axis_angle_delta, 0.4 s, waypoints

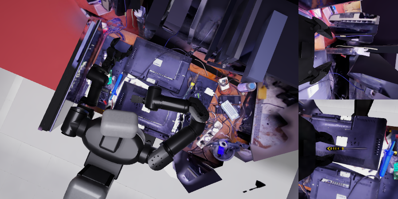R 255 -99 136, 1 0 -100, 98 20 1, 41. L 590 226 210, 94 -14 -30, -15 -99 1, 92. Camera 222 -96 1462, 4 1 -100, 39 -92 0

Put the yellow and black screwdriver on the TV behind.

right position: -0.1 -1.1 -4.2; rotation: -0.42 0.89 -0.19 0.4; gripper: 4.0
